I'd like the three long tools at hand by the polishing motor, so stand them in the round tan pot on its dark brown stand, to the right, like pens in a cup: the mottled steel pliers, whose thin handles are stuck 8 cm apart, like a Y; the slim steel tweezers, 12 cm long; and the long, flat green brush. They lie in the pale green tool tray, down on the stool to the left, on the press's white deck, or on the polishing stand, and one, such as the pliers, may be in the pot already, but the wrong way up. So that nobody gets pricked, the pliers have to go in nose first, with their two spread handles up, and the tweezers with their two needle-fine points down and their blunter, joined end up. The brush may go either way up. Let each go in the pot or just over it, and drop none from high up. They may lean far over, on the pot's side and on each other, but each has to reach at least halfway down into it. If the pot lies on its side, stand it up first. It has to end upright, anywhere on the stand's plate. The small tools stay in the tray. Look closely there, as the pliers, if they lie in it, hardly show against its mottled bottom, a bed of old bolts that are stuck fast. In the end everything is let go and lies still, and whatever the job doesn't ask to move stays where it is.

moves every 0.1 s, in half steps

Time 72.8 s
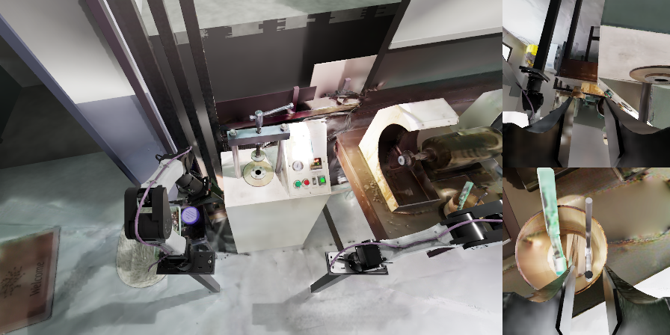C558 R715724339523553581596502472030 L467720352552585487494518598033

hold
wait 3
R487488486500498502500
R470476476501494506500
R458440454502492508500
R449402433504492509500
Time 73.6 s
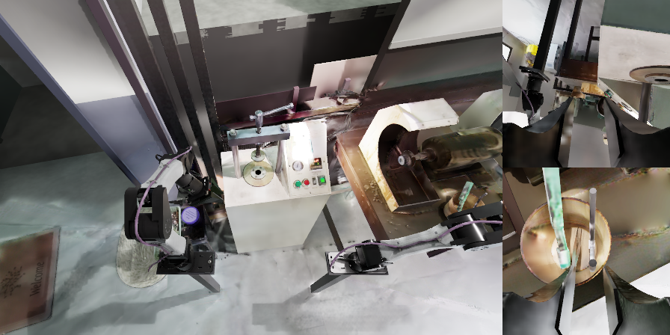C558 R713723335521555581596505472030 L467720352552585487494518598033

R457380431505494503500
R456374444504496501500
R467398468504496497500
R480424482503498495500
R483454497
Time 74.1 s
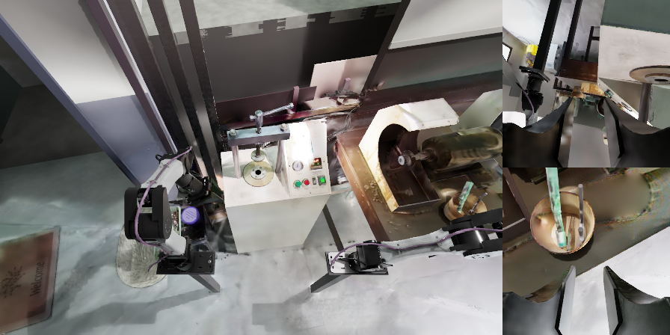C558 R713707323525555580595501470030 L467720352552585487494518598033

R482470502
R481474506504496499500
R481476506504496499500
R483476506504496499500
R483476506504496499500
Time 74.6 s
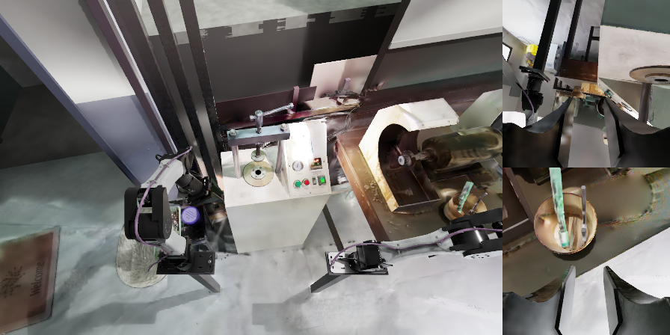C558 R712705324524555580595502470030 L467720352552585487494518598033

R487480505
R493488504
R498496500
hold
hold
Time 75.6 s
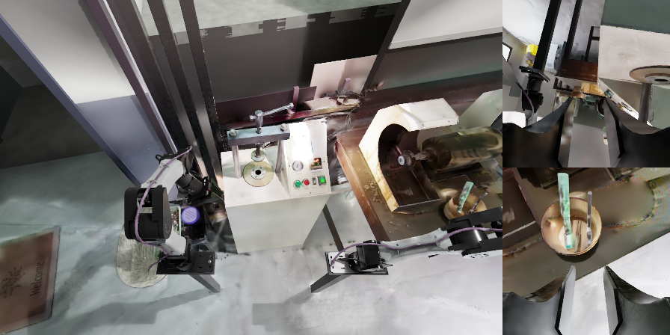C558 R711702324523554581596502472030 L467720352552585487494518598033

R502502500
hold
hold
hold
hold
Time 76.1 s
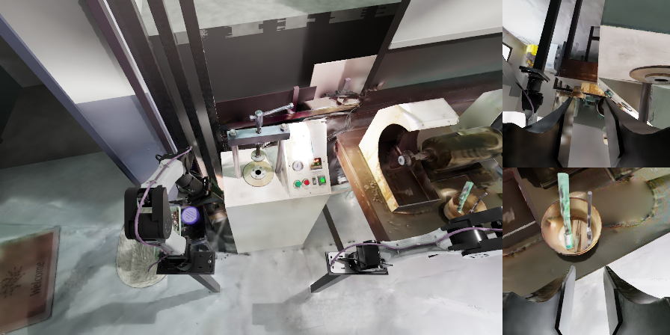C558 R711702324523554581596502472030 L467720352552585487494518598033

hold
hold
hold
hold
hold
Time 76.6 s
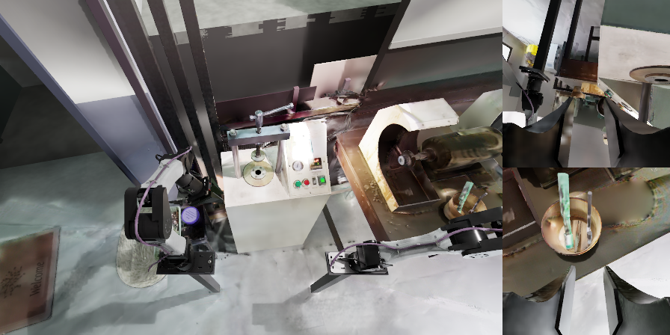C558 R711702324523554581596502472030 L467720352552585487494518598033

done
